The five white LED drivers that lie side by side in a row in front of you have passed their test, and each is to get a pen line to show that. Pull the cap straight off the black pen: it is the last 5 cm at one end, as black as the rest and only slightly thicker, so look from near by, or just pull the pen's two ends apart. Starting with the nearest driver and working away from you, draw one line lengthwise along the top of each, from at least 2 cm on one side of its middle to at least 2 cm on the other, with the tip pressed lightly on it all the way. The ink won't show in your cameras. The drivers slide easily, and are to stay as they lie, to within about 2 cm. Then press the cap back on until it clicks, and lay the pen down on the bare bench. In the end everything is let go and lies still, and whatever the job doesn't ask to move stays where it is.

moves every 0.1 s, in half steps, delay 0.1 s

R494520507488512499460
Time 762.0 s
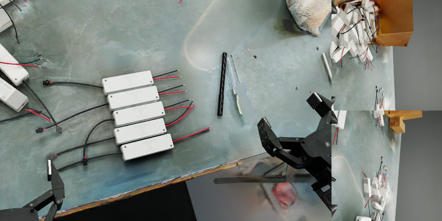C569 R588632294459530586590499543108e638585170 L480628267488525596599503511107e502586133

R490538514478524497460
R481536518476526498460e492546523
R479536517476526498460e499556535
R475534516478524498466
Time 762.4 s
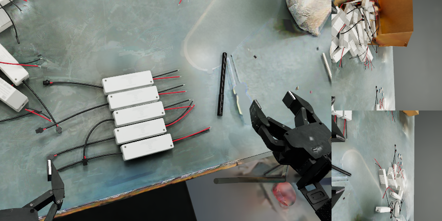C569 R588641296475545586596502527062e634591172 L480628267488525596599503511107e502586133

R477534519477526500478
R478538521475528500492e447576544
R478538523478528498500e447578555
R478542523480524499500
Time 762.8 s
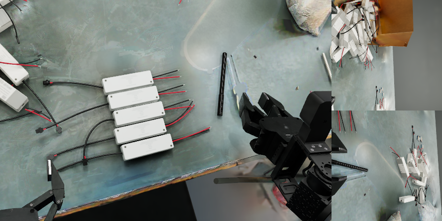C569 R585651298493561579600502507035e626604179 L480628267488525596599503511107e502586133

R479546519480522499500
R485534517486516499500e486544554
R490526514492508500500e503526538
R496528507496504499500
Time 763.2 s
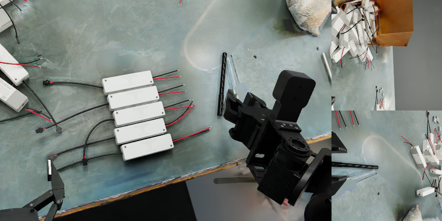C569 R582659301505571570600501492035e619615189 L480628267488525596599503511107e502586133

R499526506496504499500
R498522501
R497516503498504500500e527510523
R498516501e536510530
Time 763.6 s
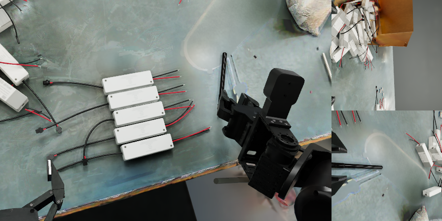C569 R582664302507573568599501489035e619616192 L480628267488525596599503511107e502586133

R497516503498500500500
R496514501496502501500
R498514501e523508524
R500508502e527506523
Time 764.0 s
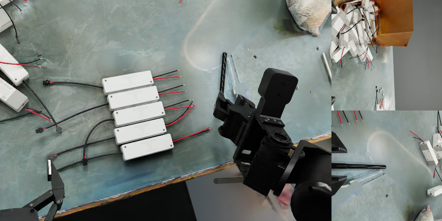C569 R581667302508574566599501487035e622618195 L480628267488525596599503511107e502586133

R501504502
hold
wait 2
R500506502
R501512502500502500500
